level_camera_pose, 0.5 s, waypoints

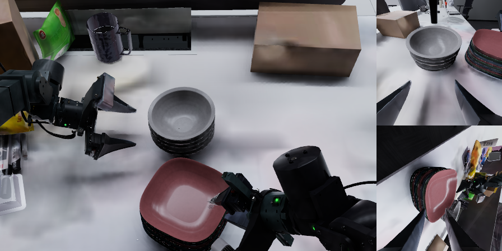R 48 592 275, -65 67 35, -60 -74 30, 40. L -134 648 485, 90 43 7, 8 -2 -100, 87. Camera 708, -1 80 60, 100 2 0
R512648319435567535440426530040 L467662371590543507508498400087

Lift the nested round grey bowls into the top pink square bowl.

R512649318435568534439427531040 L466662371590543507508498400088
